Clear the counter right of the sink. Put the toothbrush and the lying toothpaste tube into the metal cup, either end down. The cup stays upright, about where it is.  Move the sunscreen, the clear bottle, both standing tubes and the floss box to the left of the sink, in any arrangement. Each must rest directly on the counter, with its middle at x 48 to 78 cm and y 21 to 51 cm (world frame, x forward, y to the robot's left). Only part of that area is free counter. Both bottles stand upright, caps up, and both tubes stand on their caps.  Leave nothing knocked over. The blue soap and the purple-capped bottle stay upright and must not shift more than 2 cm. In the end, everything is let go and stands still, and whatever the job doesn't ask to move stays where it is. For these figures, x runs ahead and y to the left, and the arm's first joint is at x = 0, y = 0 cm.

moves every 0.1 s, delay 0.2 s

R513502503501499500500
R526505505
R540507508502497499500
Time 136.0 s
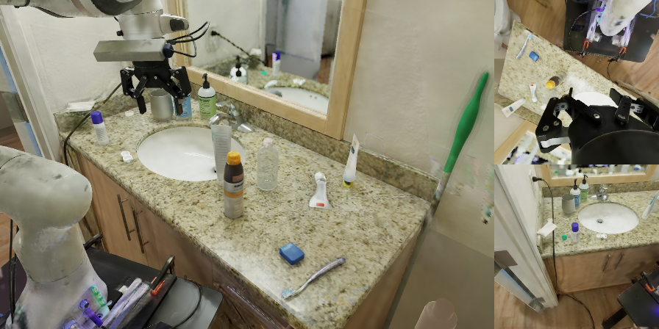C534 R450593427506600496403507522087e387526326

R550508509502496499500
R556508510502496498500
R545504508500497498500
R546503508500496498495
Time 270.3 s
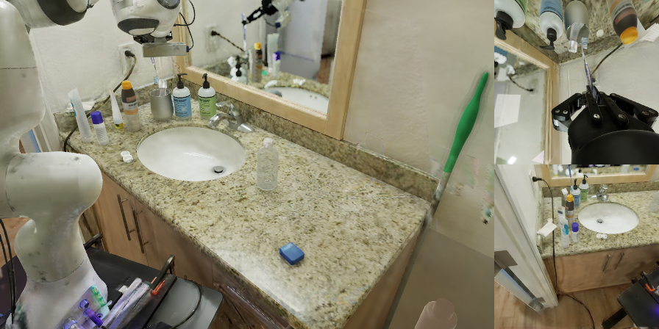C534 R412590566461556573410491458011e403526412

R512510510501503501490
R512510510501503501490
R512510510501503501490
R513510510501503501490
R513510510501503501490
R513510510501503501490
R513510510501503501490
R513511509501503501490
R512510509
R508508507
R505504505
R504501504
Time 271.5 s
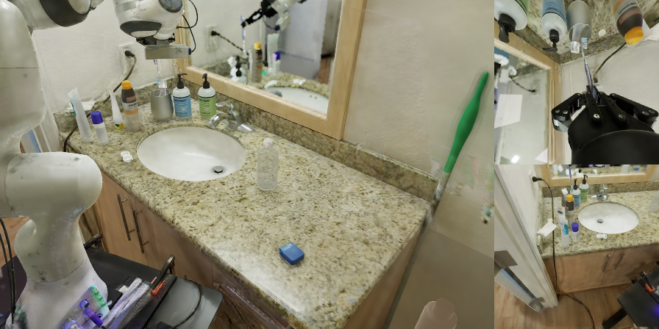C534 R414592568461555574409490460011e403527413

R504501503
R504501503
R504502503
R504502502
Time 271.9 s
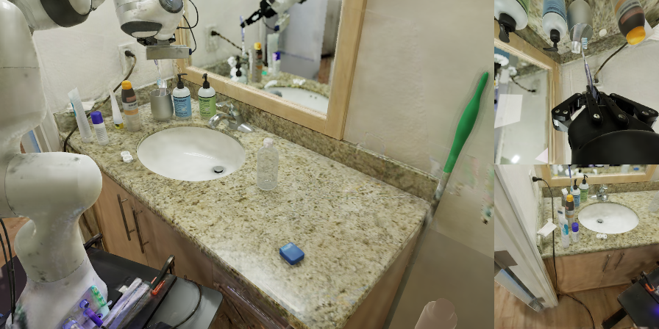C534 R414592568461555574409490460011e403528414

R504502502
R504502502
R504502502
R502508504501501501490
R500515505502501501490
R500528504504501501490
R501538503505501502490
R503545500504501501490
R504548497
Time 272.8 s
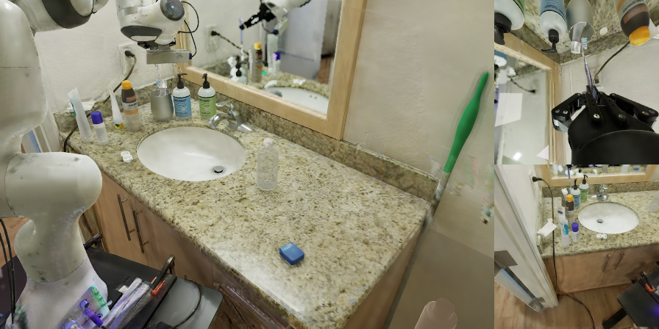C534 R414596569460552576409490459011e403529415

R503535496
R502530495
R501525495
R501524494
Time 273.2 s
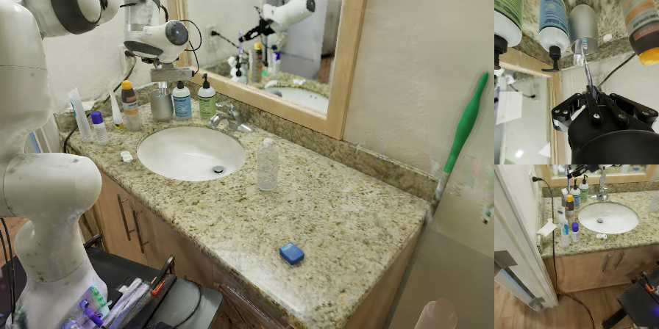C534 R415609570460549577409490459011e404532420

R501519494
R501518494
R500516494
R500515494
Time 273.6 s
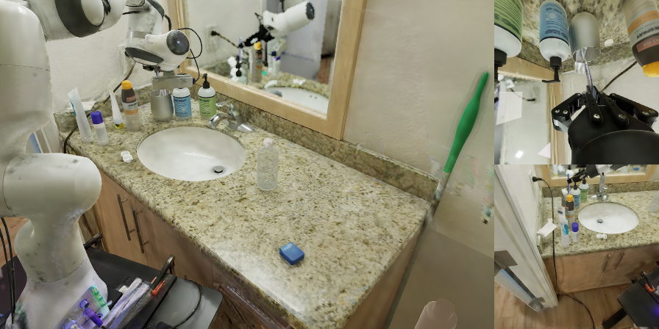C534 R415614570460549577409490459011e405534422

R500515493
R501513493
R501512493
R501512493
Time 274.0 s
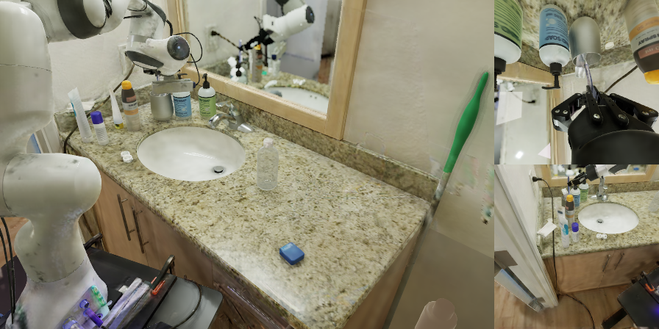C534 R415618570460549578409490459011e405535423

R500512493
R500510493
R500508493
R500505494
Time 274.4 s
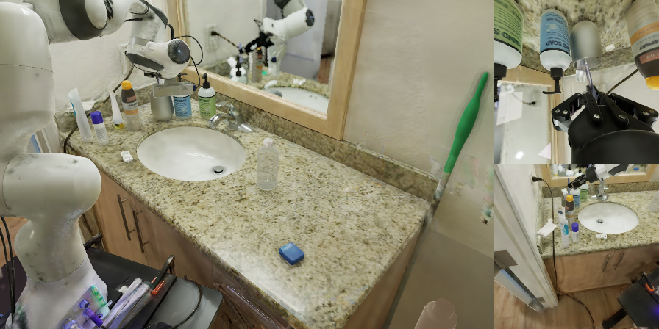C534 R415621570460549578409490459011e405536424

R500504494
R500503494
R500503494
R500503494
R500503494
R500503494
R500502495
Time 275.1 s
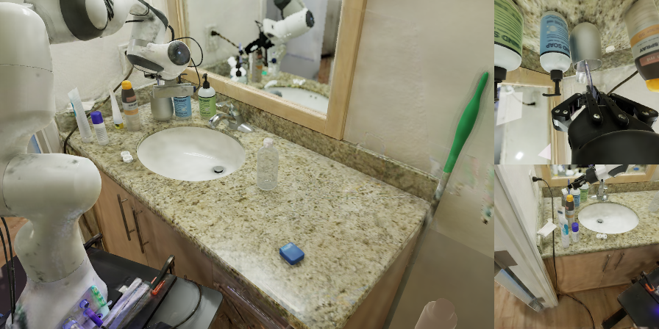C534 R415621570460549577409490459011e405536424

R500500496
R500498497
R500496497
R500496497
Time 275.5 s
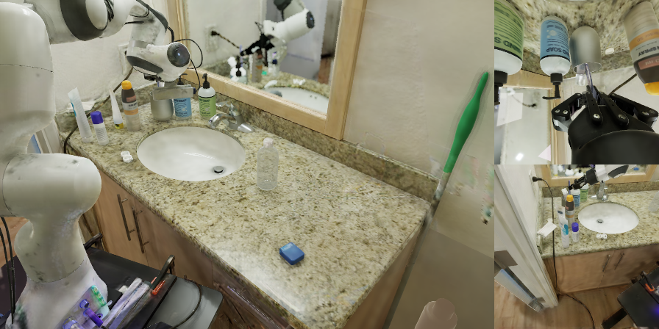C534 R415623569460550577409490460011e405536424

R500496497
R499496497
R499497497
R499497498
R499497498
R500498498
R500498498
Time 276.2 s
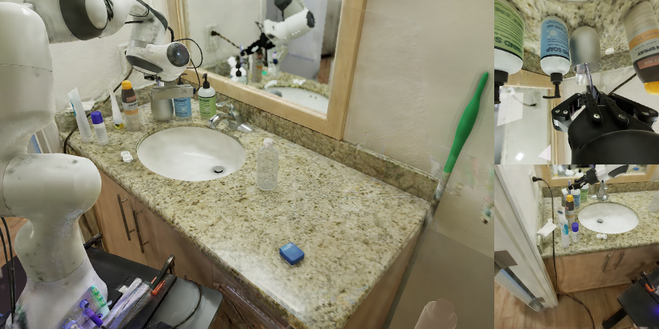C534 R415622569461550577409490460011e405536424

R500498498
R499498498
R499498498
R499498499
R500498499
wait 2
R500499499501500500533
R500499499501500500533
R499499499500500500531
R499499499500500500521
R499499499500500500512
